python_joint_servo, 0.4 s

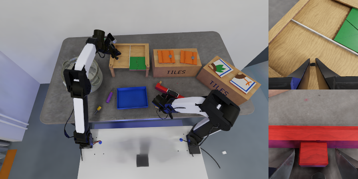R joints 47 88 30 -19 49 76, 254 -223 19, 62 -42 -66, -56 -83 0, 61. L joints -10 130 123 -48 32 41, 541 116 157, 35 -60 -72, -86 -50 -1, 8. Camera -117 22 862, 47 0 -88, -3 -100 -2
right.servo_j([0.818, 1.541, 0.523, -0.326, 0.858, 1.319])
right.gripper.move(0.061)
left.servo_j([-0.173, 2.267, 2.151, -0.846, 0.564, 0.710])
left.gripper.move(0.008)

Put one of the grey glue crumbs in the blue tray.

right.gripper.move(0.062)
left.servo_j([-0.166, 2.243, 2.134, -0.851, 0.586, 0.726])
left.gripper.move(0.000)
